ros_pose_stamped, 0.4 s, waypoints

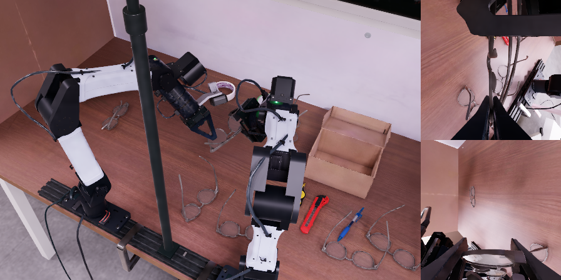R 329 -19 235, 26 77 -59, 7 -62 -78, 49. L 262 22 217, 7 -69 -72, -58 -62 53, 4. Camera -430 -374 1021, 60 35 -72, 50 -87 0
right_pose: {position: {x: 0.3291, y: -0.0186, z: 0.2351}, orientation: {x: -0.890, y: 0.026, z: -0.130, w: 0.435}}
right_gripper: {position: 0.0488}
left_pose: {position: {x: 0.2616, y: 0.0216, z: 0.2174}, orientation: {x: 0.887, y: -0.270, z: 0.145, w: 0.345}}
left_gripper: {position: 0.0040}

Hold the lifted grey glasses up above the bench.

right_pose: {position: {x: 0.3291, y: -0.0186, z: 0.2351}, orientation: {x: -0.890, y: 0.027, z: -0.130, w: 0.435}}
right_gripper: {position: 0.0756}
left_pose: {position: {x: 0.2641, y: 0.0194, z: 0.2170}, orientation: {x: 0.885, y: -0.275, z: 0.144, w: 0.347}}
left_gripper: {position: 0.0000}
